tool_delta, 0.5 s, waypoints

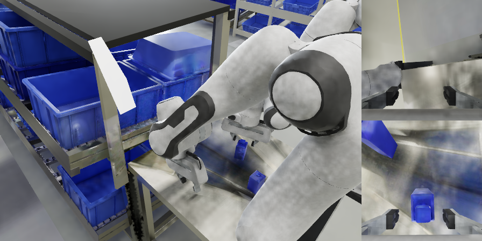R 265 756 832, -1 100 0, -89 -1 45, 69. L 27 688 551, 23 90 -36, -49 43 76, 72. Camera 843, 0 61 79, 100 0 0

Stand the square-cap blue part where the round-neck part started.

R503501524500499499503 L500500500500501500501
